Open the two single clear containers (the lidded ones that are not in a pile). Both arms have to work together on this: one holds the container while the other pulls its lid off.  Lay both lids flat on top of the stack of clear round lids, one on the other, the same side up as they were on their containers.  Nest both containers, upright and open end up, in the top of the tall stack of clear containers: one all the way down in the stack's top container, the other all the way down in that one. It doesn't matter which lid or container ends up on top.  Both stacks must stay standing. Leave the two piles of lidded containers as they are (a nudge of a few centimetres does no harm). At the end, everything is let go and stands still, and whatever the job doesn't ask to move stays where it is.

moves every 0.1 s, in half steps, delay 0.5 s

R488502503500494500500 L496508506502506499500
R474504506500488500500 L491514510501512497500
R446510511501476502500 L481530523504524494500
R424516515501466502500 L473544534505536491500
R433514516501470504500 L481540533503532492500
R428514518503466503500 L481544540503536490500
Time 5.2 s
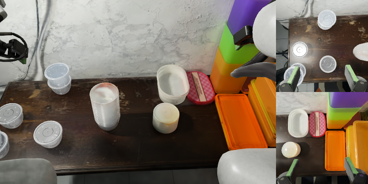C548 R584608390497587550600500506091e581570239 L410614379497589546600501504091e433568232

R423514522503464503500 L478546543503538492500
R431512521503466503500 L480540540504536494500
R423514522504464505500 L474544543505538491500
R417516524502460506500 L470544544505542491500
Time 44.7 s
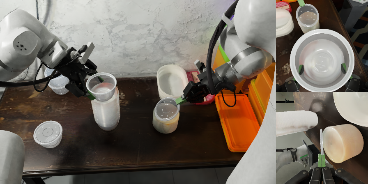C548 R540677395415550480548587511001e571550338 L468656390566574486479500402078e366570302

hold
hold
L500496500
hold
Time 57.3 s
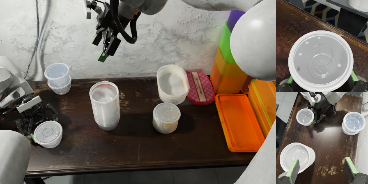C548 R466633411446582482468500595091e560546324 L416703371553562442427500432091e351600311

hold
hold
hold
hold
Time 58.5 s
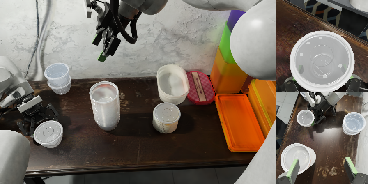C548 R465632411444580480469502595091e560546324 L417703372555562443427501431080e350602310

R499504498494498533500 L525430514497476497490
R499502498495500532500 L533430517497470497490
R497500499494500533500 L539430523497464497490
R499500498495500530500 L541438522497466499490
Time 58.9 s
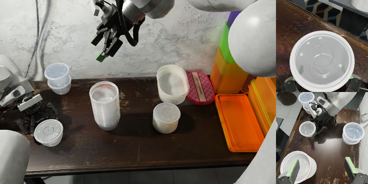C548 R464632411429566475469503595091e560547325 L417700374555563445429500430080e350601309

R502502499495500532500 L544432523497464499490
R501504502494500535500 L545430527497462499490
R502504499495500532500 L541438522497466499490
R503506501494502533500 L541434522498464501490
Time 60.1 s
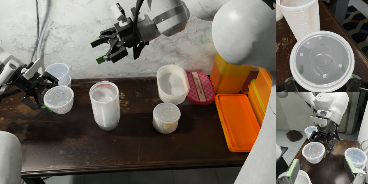C548 R461631410409525468468503595091e557551335 L430669389576561479472502404080e350596292

R501504502495504530500 L540450520494464502490
R501504502495504530500 L539452523494462502490
R499502503495504530500 L537456522494466502490
R500504504497504525500 L535464516493468503490
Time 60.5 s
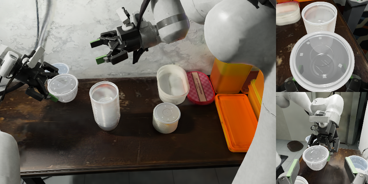C548 R461630409406510467467503594091e556554339 L436659395579561494491502400080e352593287

R500504506498504518500 L531474513493472503490
R500502506500504515500 L527482513493476503490
R500498506501504513500 L523488510494480502490
R500498506502506510500 L520494507494482502490
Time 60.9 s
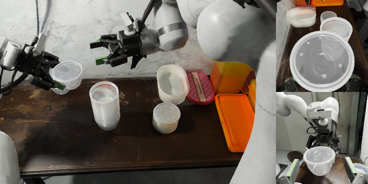C548 R460630409406496467467503594091e554556343 L441649400579560509509503400080e354589283

R499500509501506508500 L517500504494486502490
R501502508503504507500 L513504501494488502490
R502504506502504506500 L513504501494488502490
R501504504 L514504503494488502490
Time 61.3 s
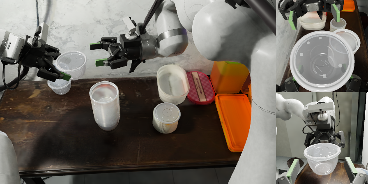C548 R460630408406489467467503594091e554558345 L444642403578560518521502402080e356586281

L514504503494488502490
L513508501494492502490
L510512498494494502490
L507516497494496502490
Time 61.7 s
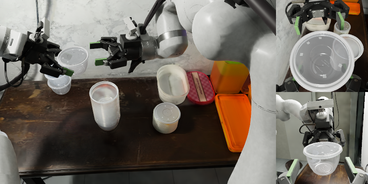C548 R460630409406487468468501595091e554559346 L446639405577560522526502404080e357584280

L507518495494496502490
L507518495494496502490
L507518495494496502490
L505516496
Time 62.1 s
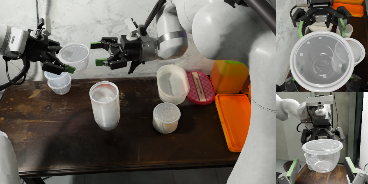C548 R460631410406486469469500595091e554559347 L447637406576560525530502405080e358582280

L502512499
L500508500
hold
hold
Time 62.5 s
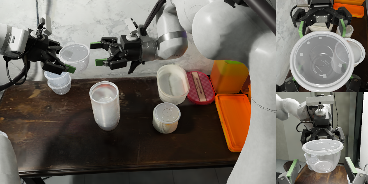C548 R460631410406486469469500595091e554559347 L447638405576560525531500405080e358581280

hold
L500496500
L500496500
L502496499
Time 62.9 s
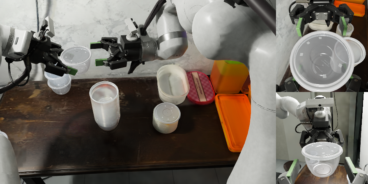C548 R460631410406486469469500595091e554559347 L448640405574562525532499405080e360579280

L502496499
L502496499
L502496499
L502496499
L502496499
L502496499
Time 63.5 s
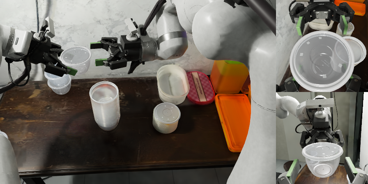C548 R460631410406486469469500595091e554559347 L447640405574563525532500405080e360578280

hold
hold
hold
hold
hold
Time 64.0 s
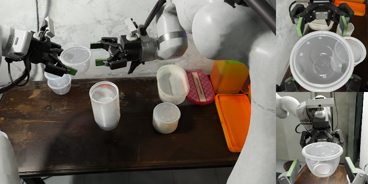C548 R460631409406486469469500595091e554559347 L447640405574562525532500405080e360578280

R490498497
R479498496
R465498493
R453498491
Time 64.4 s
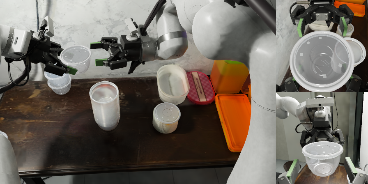C548 R460630409406486469469500595091e554559347 L448639405575562525532500405080e360579280

R454500493
R458502497
R471502503
R477502503
R481496501
R481492501
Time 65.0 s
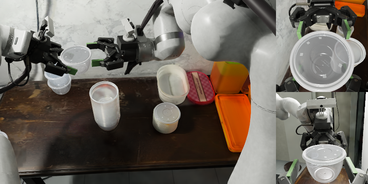C548 R456629407406484468468500595091e553559346 L448639405575562525532500405080e360579280

R481486501
R481482501
R481484501
R483490500
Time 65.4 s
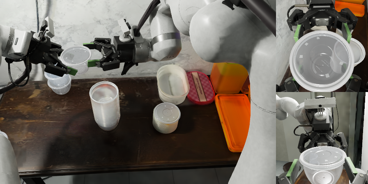C548 R454629407406485469469500595091e552559345 L448640405575562525532499405080e360579280

R493492503
R503496507
R520498513496500495500
R535500518495500493500
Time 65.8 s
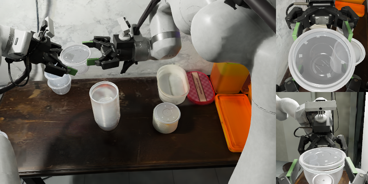C548 R454627407406485469469499595091e553558345 L448640405575562525532499405080e360579280

R542500520495500493500
R541500516484502487500
R532498509473502481500
R522500502464504474500
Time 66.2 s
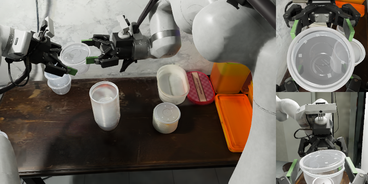C548 R453625407406484469469499595091e553558344 L448640405575562525532499405080e360579280

R513502501459506467500
R511502500457508463500
R508502499455508462500
R506502498455508462500
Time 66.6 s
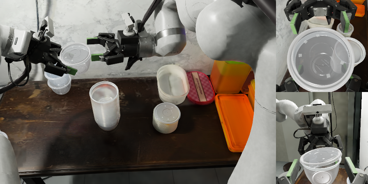C548 R459625410405486472470507595091e555556343 L447639405575562525532500405080e360579280

R506504498455508462500
R506506498455508462500
R506506500454508460500
R506506500454508460500
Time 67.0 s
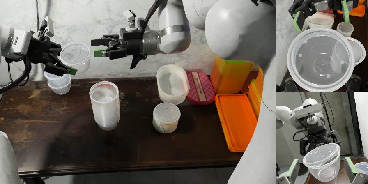C548 R461625411403494477476530592091e558553339 L447639405575562525532500405080e360579280

R507504501455510462500
R505504502455510462500
R505504502455510462500
R505506502455510462500
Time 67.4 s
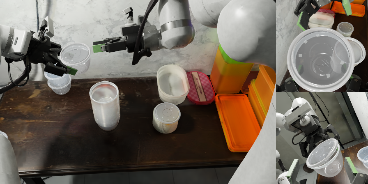C548 R461624410402506480487554583091e561549333 L447639405575562525532500405080e360579280

R504506505455510462500
R503504507457510461500
R500502511457510461500
R499502513457510461500
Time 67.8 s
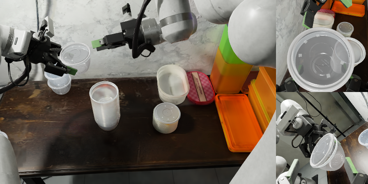C548 R463624410403518481500573568091e563547329 L448639405575562525532500405080e360579280

R498502516457510461500
R498502516457510461500
R497502519457510461500
R495504519463510467500
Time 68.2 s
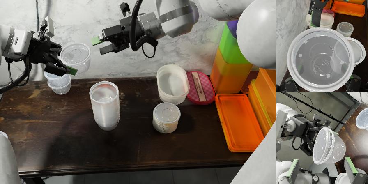C548 R464624409407530479516586549091e564546326 L448639405575562525532500405079e360579280

R495504519469508471500
R492508518479506480500
R491510516489502487500
R489512515494500491500
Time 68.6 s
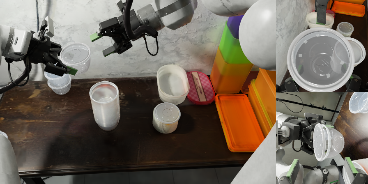C548 R466623409412540475533590528091e565546325 L448639405575562525532500405079e360579280

R489512515497498493500
R489512515497498493500
R490512517497498493500
R491510514
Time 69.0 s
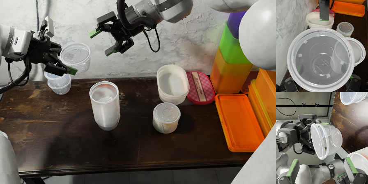C548 R466622409415545474542589515091e565546325 L448639405575562525532500405079e360579280

R494508513
R499504509
R501500504
R504496500
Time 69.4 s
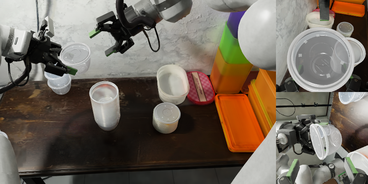C548 R466623409416546473544589514091e564546326 L448639405575562525532500405079e360579280

R505494496
R504494494
R502496495
R502496495
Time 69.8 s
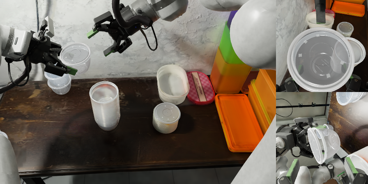C548 R464625411417548472545588514091e562547328 L448639405575562525532500405079e360579280

R502496495
R502498495
R503498497
R503498497
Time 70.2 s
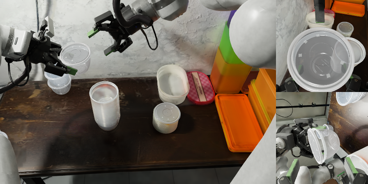C548 R465624412416547472545588514091e562547328 L448639405575562525532500405079e360579280

R503498497
R503498497
R503500497
R503502497
R501502497
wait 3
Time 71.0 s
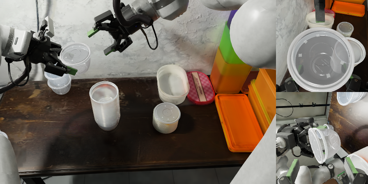C548 R465624411416547472545588514091e563547328 L448639405575562525532500405079e360579280

hold
R500500500501500502460
R500500500501500502460
R500500500501500502460
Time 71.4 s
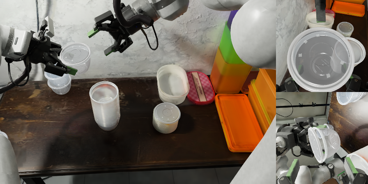C548 R465624411416547472545588514091e563547328 L448639405575562525532500405079e360579280

R498500501501500502460
R498500501501500502460
R498500501501500502468
R498500501501500502478
R498498501501500502488
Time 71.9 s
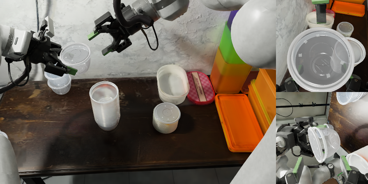C548 R465624411416547472545588514067e563547328 L448640405575562525532499405079e360579280

hold
hold
hold
hold
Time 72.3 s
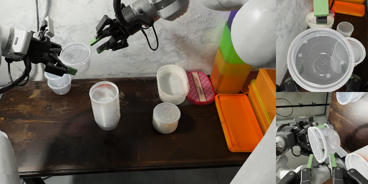C548 R465624411416547472545588514026e563547328 L448640405575562525532499405079e360579280

hold
hold
hold
hold
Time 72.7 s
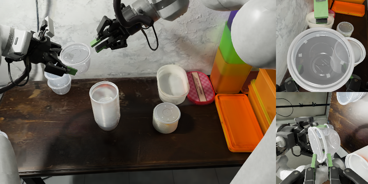C548 R465624411416547472545588514024e563547328 L448640405575562525532499405079e360579280

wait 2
R500502500
R498502501
R492502497
R484504493
R478504494
R474504493
R478504498
R479506502
R483504505
R483502507503504497500
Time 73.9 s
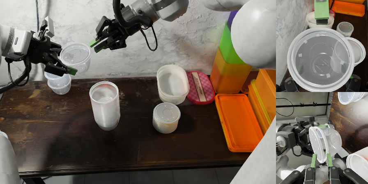C548 R464624410416546471544589514024e563547328 L448640405575562525532499405079e360579280

R481500507503506497500
R480496508503506497500
R476494505503504497500
R475492503
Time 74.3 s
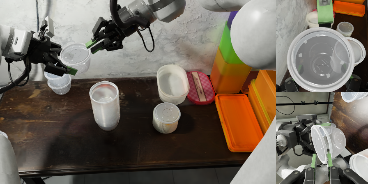C548 R461623408416545470543589514024e562547328 L448640405575562525532499405079e360579280

R476484505500504496500
R479478506500506496500
R482474509500506496500
R485476510500506496500
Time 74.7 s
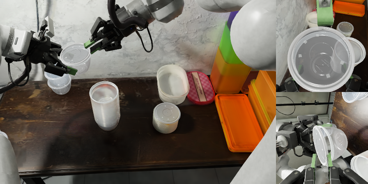C548 R460623408416545471543589515024e562547327 L448640405575562525532499405079e360579280

R487484511500506496500
R489492511500506494500
R489498511500506494500
R489500511500504494500
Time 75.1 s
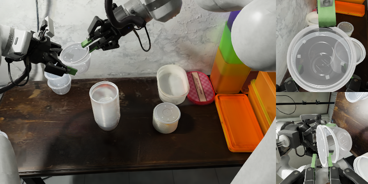C548 R458621407416545471542589515024e562547327 L448640405575562525532500405079e360579280

R489500511500504494500
R488500509498504494500
R490502508500504494500
R494504507
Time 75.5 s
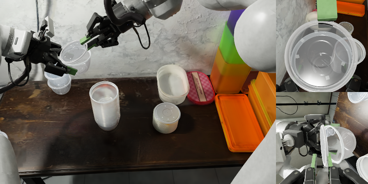C548 R458619407415545471542589516024e563546326 L448640405575562525532500405079e360579280

R500506504
R504504505
R504504505
R503504503
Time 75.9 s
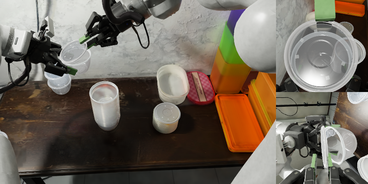C548 R457618407415545472543589514024e562546326 L448640405575562525532500405079e360579280

hold
hold
hold
hold
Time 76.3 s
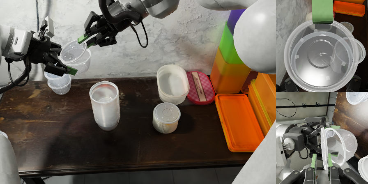C548 R456618408416547473545588514024e562546326 L448640405575562525532500405079e360579280

hold
hold
hold
R500498500501498502476
R500498500501498502476
